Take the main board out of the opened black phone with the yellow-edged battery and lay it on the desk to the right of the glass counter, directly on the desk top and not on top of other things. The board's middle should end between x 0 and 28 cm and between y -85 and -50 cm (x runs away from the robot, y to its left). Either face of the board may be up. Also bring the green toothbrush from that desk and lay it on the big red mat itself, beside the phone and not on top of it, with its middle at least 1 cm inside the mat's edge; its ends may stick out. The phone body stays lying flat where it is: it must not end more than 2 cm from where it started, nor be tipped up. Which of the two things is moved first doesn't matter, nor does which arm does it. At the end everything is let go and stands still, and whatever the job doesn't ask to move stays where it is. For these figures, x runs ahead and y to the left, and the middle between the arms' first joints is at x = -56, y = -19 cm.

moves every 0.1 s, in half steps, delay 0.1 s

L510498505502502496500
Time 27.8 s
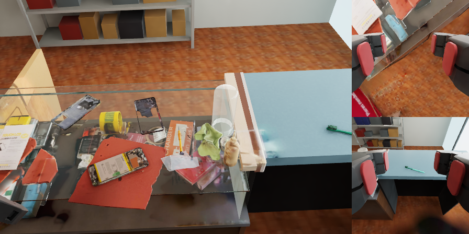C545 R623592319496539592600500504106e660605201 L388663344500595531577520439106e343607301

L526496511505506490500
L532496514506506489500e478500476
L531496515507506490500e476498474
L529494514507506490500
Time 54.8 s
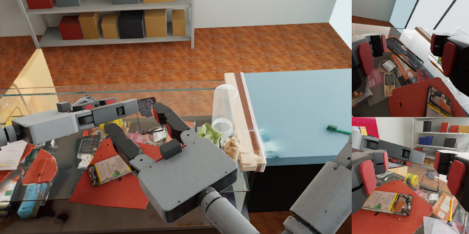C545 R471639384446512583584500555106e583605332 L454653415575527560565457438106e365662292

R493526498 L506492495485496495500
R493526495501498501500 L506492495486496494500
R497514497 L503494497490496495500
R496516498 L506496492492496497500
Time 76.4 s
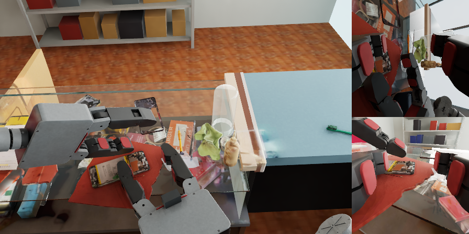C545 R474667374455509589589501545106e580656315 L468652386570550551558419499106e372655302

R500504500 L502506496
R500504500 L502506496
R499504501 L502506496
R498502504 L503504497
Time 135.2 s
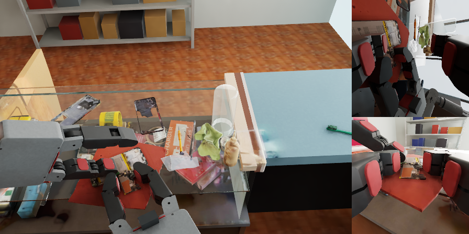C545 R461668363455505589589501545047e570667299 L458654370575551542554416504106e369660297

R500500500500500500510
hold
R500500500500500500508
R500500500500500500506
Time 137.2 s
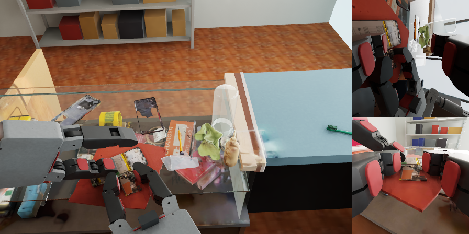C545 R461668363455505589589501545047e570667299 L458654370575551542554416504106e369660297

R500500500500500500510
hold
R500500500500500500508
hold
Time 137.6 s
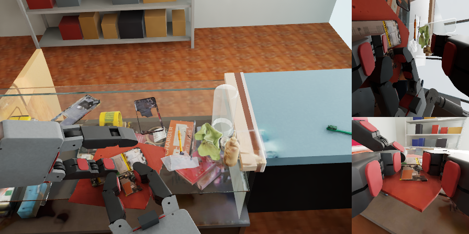C545 R461668363455505589589501545047e570667299 L458654370575551542554416504106e369660297

R500500500500500500507
R500500500500500500508
R500500500500500500507
L500494500
L500488500
R500498500 L494482505
L488476508
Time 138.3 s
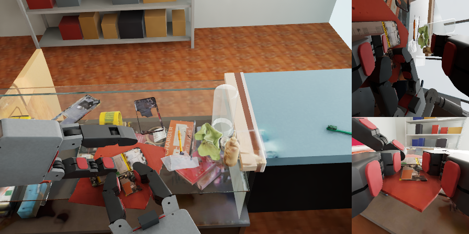C545 R461668363455505589589501545047e570667299 L458653371575551542555416503106e368659298

R501498499 L490480507
L490480504
L487478504
R500498500 L484476506
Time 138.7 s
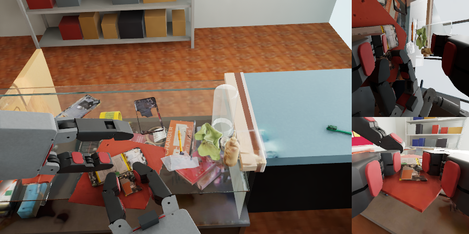C545 R461668363455505589589501545047e570667299 L456649372575551542555416503106e367655301

L484478506
R500498500 L486480505
R500496500 L484480501
L482480501
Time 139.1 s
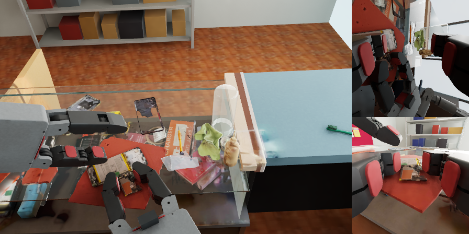C545 R461668363455505589589500545047e570667299 L452644373575551542555416504106e365651303

R500498500 L480480502
R500496500 L479480501
L480480499
L482482501
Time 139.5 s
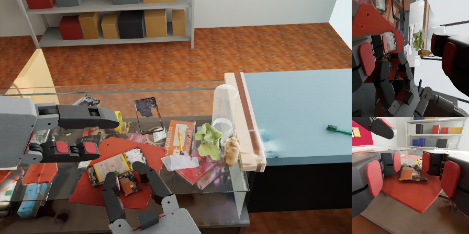C545 R461667363455505589589500545047e570667299 L448640373575551542555416504106e363647304

R500498500 L480484499
R500496500 L478484496
R500496500 L478486496
R500496500 L480488496
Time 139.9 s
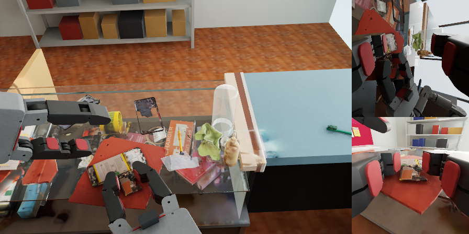C545 R461667363455505589589500545047e570667299 L444637373575551542555416504106e361644305

L482488498
R500498500 L485488498
L486490497
R500498500 L487492498
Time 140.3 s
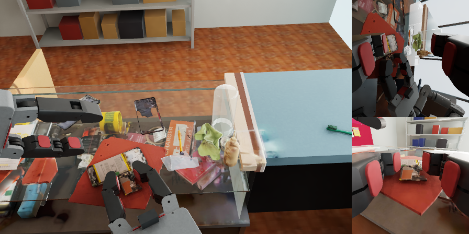C545 R461667363455506589589500545047e570666299 L440634372575551542555416504106e359642305

L492494500
R500498500 L493496498
R500498500501500501500 L492496497
L489496497
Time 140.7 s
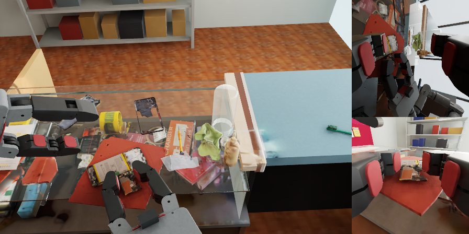C545 R461666363455505589589500545047e570666300 L438633372575551542555416504106e358641305

R500498500e494492505 L490496498
Re494492505 L493496498
R501498501 L493496498
L493496498
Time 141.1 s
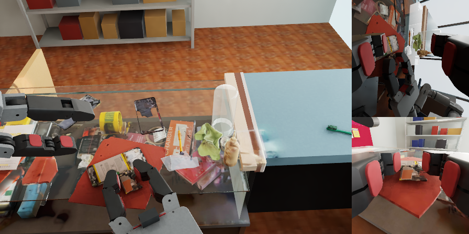C545 R461666363455505589589500545047e570666300 L436632372575551542555416504106e357640304

L493496498
L494498497
R500498500 L496498498
L496498498
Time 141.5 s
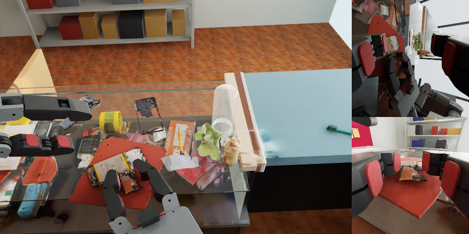C545 R462666363455505589589500545047e570666300 L434632371575551542555416504106e356639304

L496498498
L496498498
L496498498
L496498498
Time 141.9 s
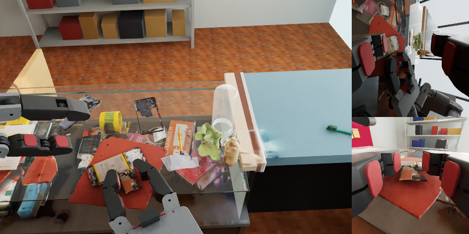C545 R462666363455505589589500545047e570665301 L434631371575551542555416504106e355639304

R500498500 L496498498
L497498500
L497498500
L496498498
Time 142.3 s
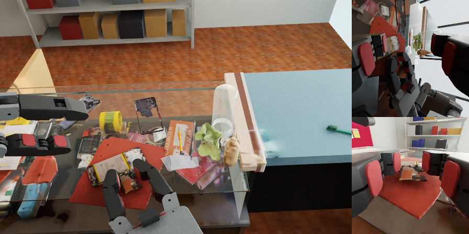C545 R461665363455505589589501545047e570665301 L433631371575551542555416504106e355639304

L496498498
hold
hold
hold
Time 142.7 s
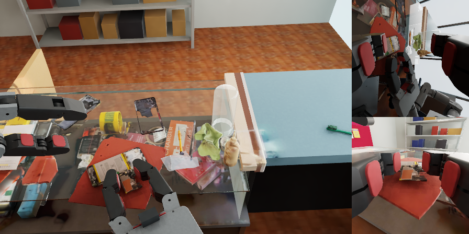C545 R461665363455505589589500545047e570665301 L432631371575551542555416504106e355638304

hold
R500494506501498501500
R500490511501496501500
R499486517501492501500
R501484521501490499500
R501488516501494499500
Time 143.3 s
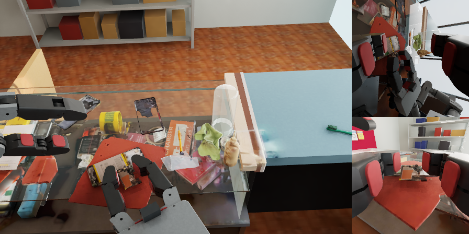C545 R461662365451503587587501549047e574664305 L432631371575551542555416504106e355638304

R501488516501494501500
R499482520501490501500
R502482523503490500500e531462545
R501486518500494500500e520462539
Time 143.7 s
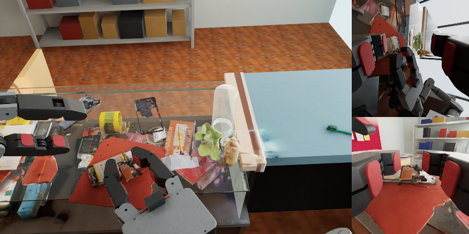C545 R461659370446502584584500554047e580660311 L432631371575551542555416504106e355638304

R502484517500494500500
R504482519500494500500
R505480520501494499500
R505480520501494499500
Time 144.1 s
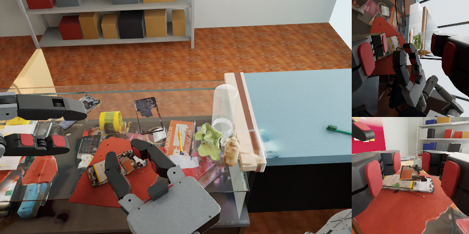C545 R461656373442502581581500558047e585653318 L432631371575551542555416504106e355638304

R502484517e517456530
R505484517500498500500e509452530
R508480517
R508478517500498500500
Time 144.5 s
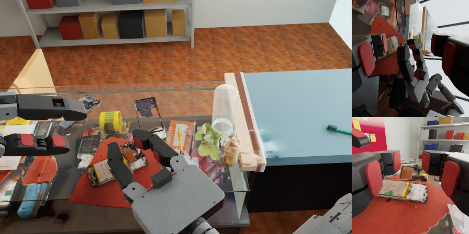C545 R463652377440502580580500560047e589646323 L432631371575551542555416504106e355638304

R508480517497498500500
R508480517e515454522
R508482517500498500500e510450523
R509480516499498499500
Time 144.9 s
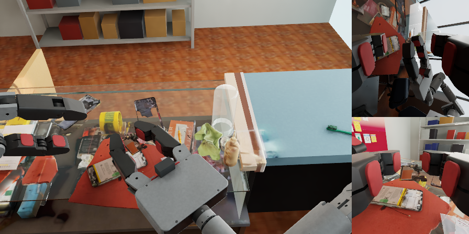C545 R464647381439503579579500561047e592639327 L432631371575551542555416504106e355638304

R512480516
R511482515499502499500
R511478515e498458513
R511480515499502499500e498450515
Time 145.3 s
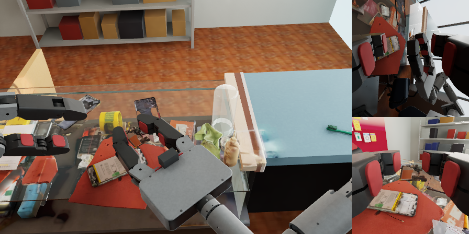C545 R466644383439505579579500561047e594633330 L432631371575551542555416504106e355638304

R512478516
R512480516499502499500
R514482515497504497500e501458510
R515482513e500452508
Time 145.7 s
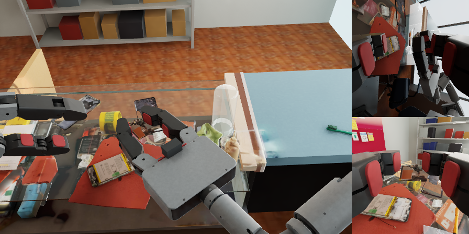C545 R469640387441507580580499560047e595625332 L432631371575551542555416504106e355638304

R518482516497504500500
R514482512
R516482515499504499500
R516480515e501450504
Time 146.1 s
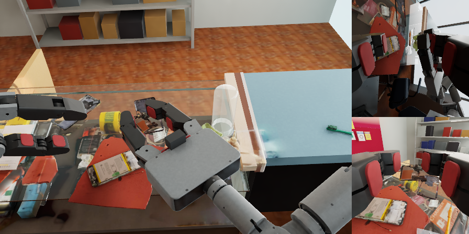C545 R472636390442508581582500558047e596618333 L432631371575551542555416504106e355638304

R515482513499504499500e501442504
R516482515
R516486515497502500500
R518486513497502500500
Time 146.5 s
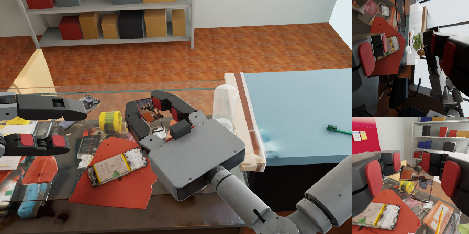C545 R476632393445510583583500556047e597609334 L432631371575551542555416504106e355638304

R519484515499504499500e507452499
R519484515e506444497
R519482515500504500500
R518484513
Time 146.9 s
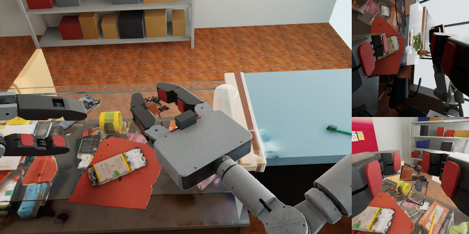C545 R480628396447510584584500554047e599601334 L432631371575551542555416504106e355638304

R519488515e514462495
R522488515499502499500e513454493
R522486515
R521488514499504499500
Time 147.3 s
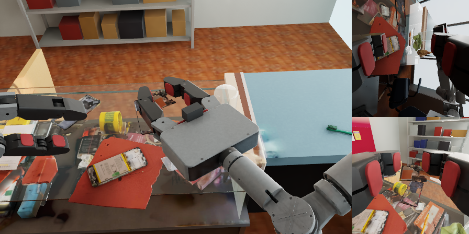C545 R484625399448511585585500552047e602594333 L432631371575551542555416504106e355638304

R522488515e510468493
R519490515e513462491
R519488515500502500500
R522490515
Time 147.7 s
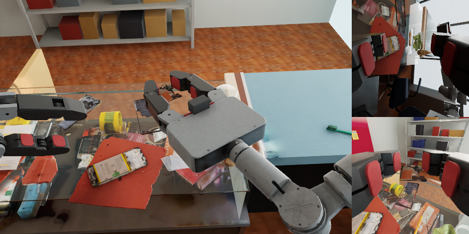C545 R488623402450512586586499551047e605589331 L432631371575551542555416504106e355638304

R524492514500502500500
R524492514500504500500e510470491
R521490514e509466489
R522488515
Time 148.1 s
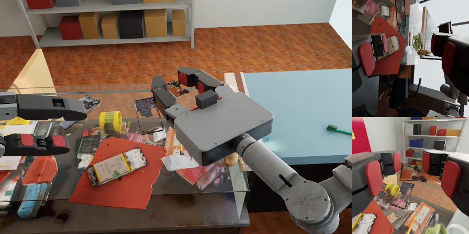C545 R493621405451512587587499549047e609585330 L432631371575551542555416504106e355638304

R525492515499502501500
R524492514
R519494512500504500500e507476490
R524494514e503472489
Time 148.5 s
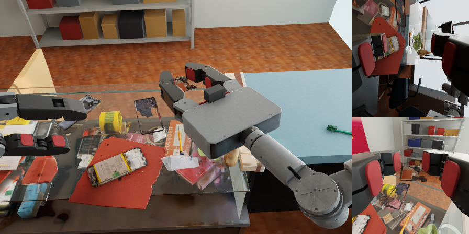C545 R498620408453513587588500548047e613582328 L432631371575551542555416504106e355638304

R524492514
R524494514500504500500
R524496514
R524494514
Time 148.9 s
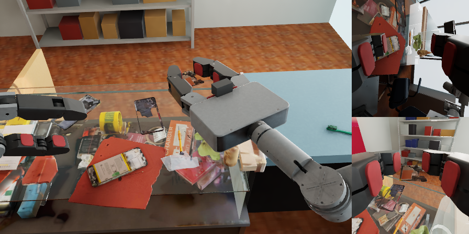C545 R503619411455513588589500545047e616578326 L432631371575551542555416504106e355638304

R522494512500502500500
R525496512500504500500e509478489
R525496512e508476488
R524496514500504500500
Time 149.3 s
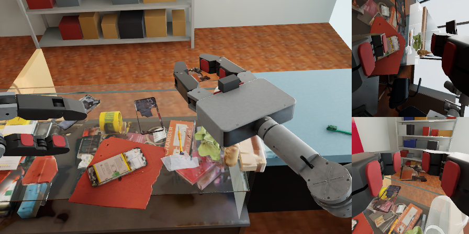C545 R507617413456513589590500544047e619576325 L432631371575551542555416504106e355638304

R526496514
R525496512497504500500
R526496514
R524500511
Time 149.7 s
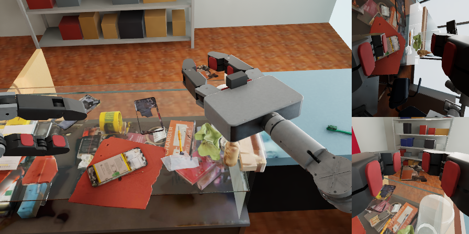C545 R513618416459514590591500541047e621574323 L432631371575551542555416504106e355638304

R524498511500504500500
R524498511e502484490
R524500511500504500500e505480487
R525496512
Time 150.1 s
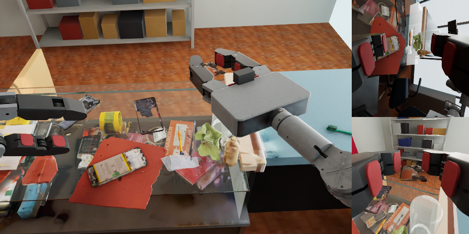C545 R518617418461514591592500540047e624572321 L432631371575551542555416504106e355638304

R525498512500504500500
R528500512
R524500511
R524498511500504500500e505484487
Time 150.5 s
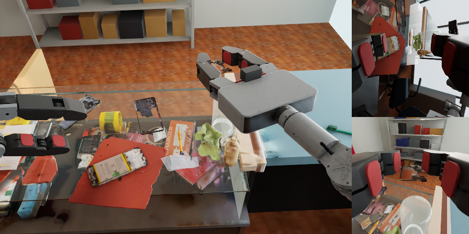C545 R523617421463514592593500538047e626571319 L432631371575551542555416504106e355638304

R526500511e500482489
R526500511500504500500
R525500509
R525500509500504500500
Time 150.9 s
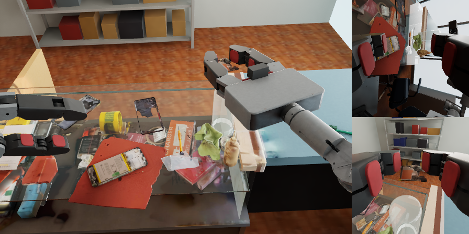C545 R528617423465514593594500535047e628569318 L432631371575551542555416504106e355638304

R526500511
R525500509500504500500
R525500509e505486487
R526500511499504501500e506484486
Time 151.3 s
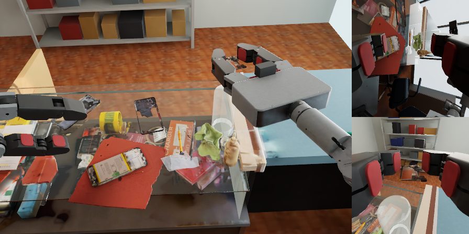C545 R534617425468514594594500533047e631569316 L432631371575551542555416504106e355638304

R526500511
R527502508500502500500
R528502510500504500500
R528502510e503490492
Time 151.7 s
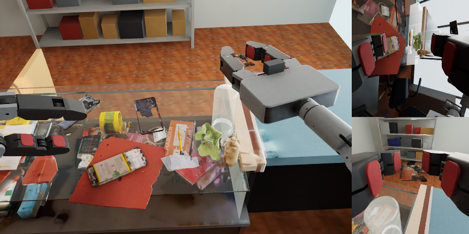C545 R539617427470514594595500530047e633567314 L432631371575551542555416504106e355638304

R524502508500504500500e503488489
R527502508
R527504508
R527504508500504500500
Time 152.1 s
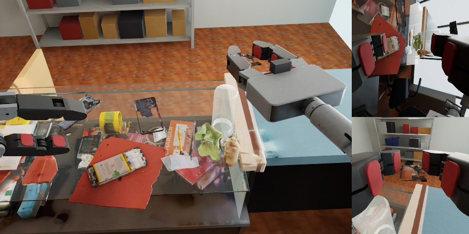C545 R545617429472515595596500528047e634566312 L432631371575551542555416504106e355638304

R528506507e500492494
R527504508500504500500
R527502508
R525504507500502500500
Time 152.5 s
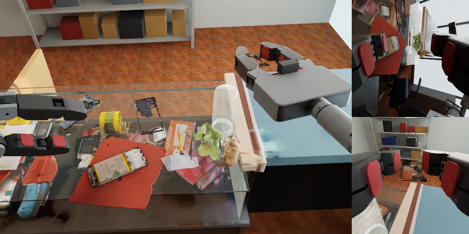C545 R550619431474515596597499526047e636565311 L432631371575551542555416504106e355638304

R525506507500504500500
R525508507
R525508507500504500500
R525510507e500496497
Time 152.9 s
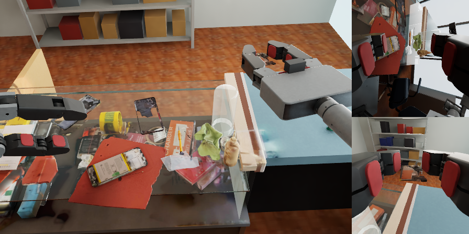C545 R556619432477514596597499524047e638566310 L432631371575551542555416504106e355638304

R525510507499504501500
R527508505
R524508505501502501500
R522510507501504501500
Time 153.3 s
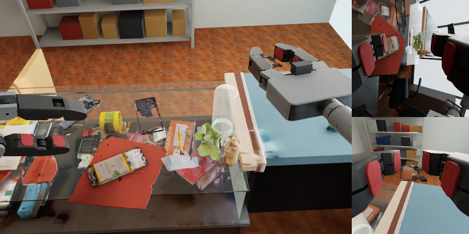C545 R561622433479515597598500521047e639566309 L432631371575551542555416504106e355638304

R522514504e497498500
R524516502500504500500
R524514505
R524512505500504500500
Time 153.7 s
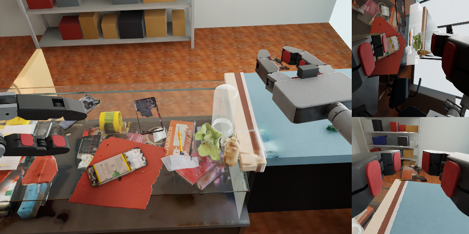C545 R567625434482515597598500518047e640567309 L432631371575551542555416504106e355638304

R522514504
R522516504
R522518504500504500500
R521520502e491504508
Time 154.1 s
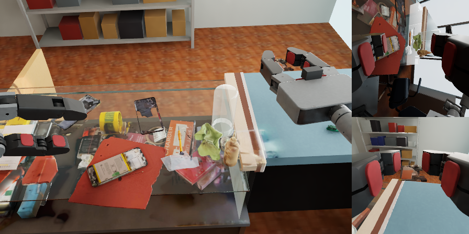C545 R571627435484514598599500516047e641569310 L432631371575551542555416504106e355638304

R521520502500504500500
R518520502
R518518502500502500500
R518522502500504500500
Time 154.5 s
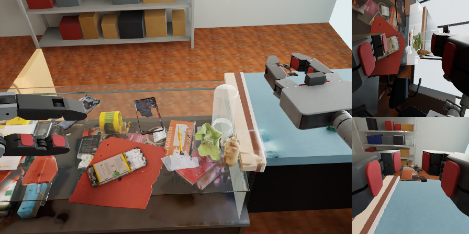C545 R575632436486515598599500514047e640570311 L432631371575551542555416504106e355638304

R520520504
R521522502
R511524500500502500500
R514524501e490510512
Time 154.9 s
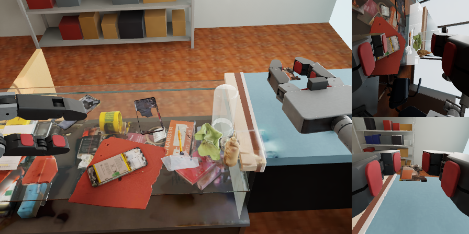C545 R579636436488514598599500512047e641573312 L432631371575551542555416504106e355638304

R517524501500504500500
R513524499
R511524500
R510524502499502501500
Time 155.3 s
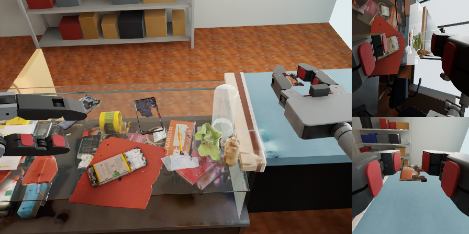C545 R582642436490515598599499510047e639575315 L432631371575551542555416504106e355638304

R508526500
R509528498
R507526499
R506524500500502500500
